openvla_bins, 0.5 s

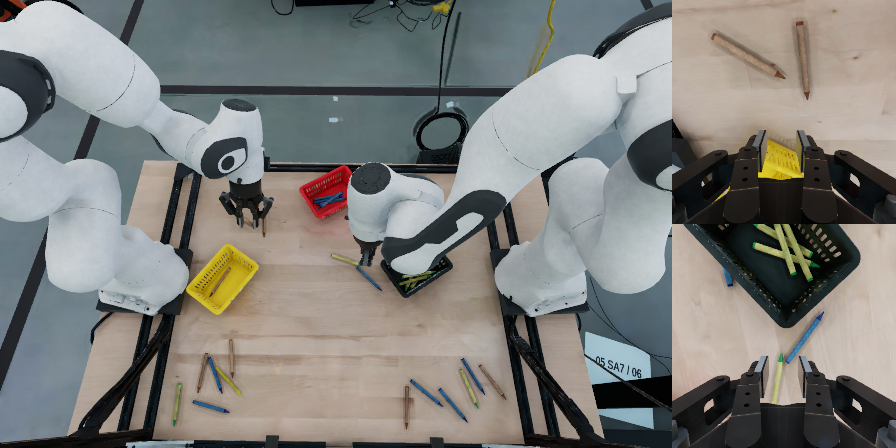R 82 71 975, 7 46 88, -19 88 -44, 28. L -230 -7 1029, -10 72 68, 99 12 2, 28. Camera 1016, -1 -44 -90

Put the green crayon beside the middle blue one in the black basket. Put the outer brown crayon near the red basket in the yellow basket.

104 132 154 130 128 149 83 138 105 161 124 129 101 84
